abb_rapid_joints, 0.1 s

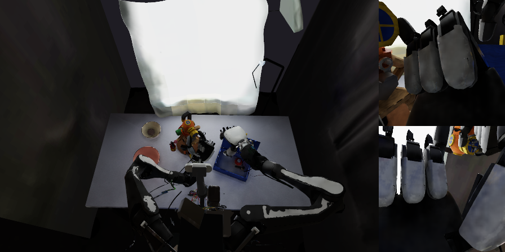R joints -28 -36 35 35 29 -89, 393 -133 195, 2 66 -75, -94 -24 -23, 59, tips 31 117 77, 34 32 83, 22 77 10, 38 76 -3, 52 74 -17. L joints 51 -104 76 -21 -78 -121, 440 19 209, 78 52 35, 55 -83 2, 40, tips 32 -101 75, 33 -35 78, 21 -71 12, 36 -70 -1, 51 -70 -13. Camera -127 9 1200, 53 3 -85, 4 -100 -2
T_ROB_R: MoveAbsJ [-28.3,-36.4,34.6,35.3,28.6,-88.6], vmax, fine, tool0;
T_ROB_R: g_MoveTo 59.5;
T_ROB_R: Set_thumb [31.1,116.5,76.7];
T_ROB_R: Set_index [34.3,31.9,82.6];
T_ROB_R: Set_middle [22.3,77.3,9.7];
T_ROB_R: Set_ring [38.3,75.7,-3.0];
T_ROB_R: Set_little [51.8,74.1,-17.4];
T_ROB_L: MoveAbsJ [51.1,-103.8,76.0,-21.2,-77.6,-120.5], vmax, fine, tool0;
T_ROB_L: g_MoveTo 40.3;
T_ROB_L: Set_thumb [31.8,-101.1,75.4];
T_ROB_L: Set_index [32.8,-34.8,78.0];
T_ROB_L: Set_middle [21.3,-70.9,11.7];
T_ROB_L: Set_ring [35.6,-69.9,-0.6];
T_ROB_L: Set_little [51.1,-69.6,-12.6];

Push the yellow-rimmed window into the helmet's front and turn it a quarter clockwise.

T_ROB_R: g_MoveTo 66.1;
T_ROB_R: Set_thumb [31.2,116.3,76.7];
T_ROB_R: Set_index [34.4,32.1,82.6];
T_ROB_L: MoveAbsJ [51.0,-103.3,77.0,-21.1,-77.1,-121.3], vmax, fine, tool0;
T_ROB_L: g_MoveTo 0.0;
T_ROB_L: Set_thumb [31.8,-101.3,75.4];
T_ROB_L: Set_index [32.8,-34.7,78.0];
